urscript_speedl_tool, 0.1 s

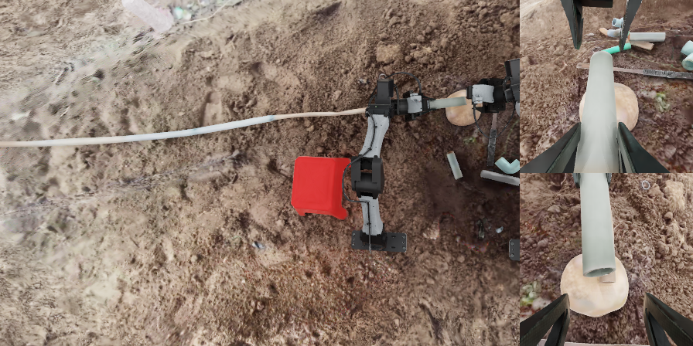R 70 1659 473, -68 71 17, 4 -19 98, 65. L -70 1656 466, 89 44 9, 3 15 -99, 31. Camera 1811, -40 91 14, 92 40 0

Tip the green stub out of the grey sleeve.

speedl(in_tool([0.000, 0.000, 0.000, 0.00, 0.00, 0.00]), a=5) # right
rq_move(83) # right
speedl(in_tool([-0.034, 0.040, -0.274, 0.52, -0.07, -0.32]), a=5) # left
rq_move(255) # left
